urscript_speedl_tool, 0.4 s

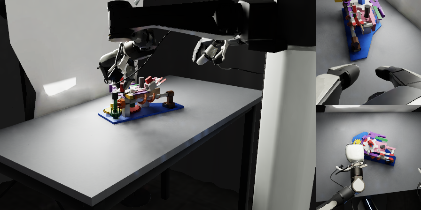R 169 305 1564, -70 67 -24, -36 -4 93, 24, tips -12 -97 79, -12 -47 85, -23 -74 14, -41 -74 7, -58 -73 -5. L -132 358 1325, 16 94 30, -87 -1 50, 13, tips 13 -91 76, 14 -51 76, 18 -72 14, 35 -73 4, 53 -71 -3. Camera 492, 0 31 95, 100 0 0

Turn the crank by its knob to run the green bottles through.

speedl(in_tool([0.000, 0.000, 0.000, 0.00, 0.00, 0.00]), a=5) # right
rq_move(176) # right
set_thumb([0.000, 0.000, 0.000]) # right
set_index([0.000, 0.000, 0.000]) # right
set_middle([0.000, 0.000, 0.000]) # right
set_ring([0.000, 0.000, 0.000]) # right
set_little([0.000, 0.000, 0.000]) # right
speedl(in_tool([0.088, 0.016, -0.034, 0.00, -0.01, 0.00]), a=5) # left
rq_move(255) # left
set_thumb([0.000, 0.000, 0.000]) # left
set_index([0.000, 0.000, 0.000]) # left
set_middle([0.000, 0.000, 0.000]) # left
set_ring([0.000, 0.000, 0.000]) # left
set_little([0.000, 0.000, 0.000]) # left
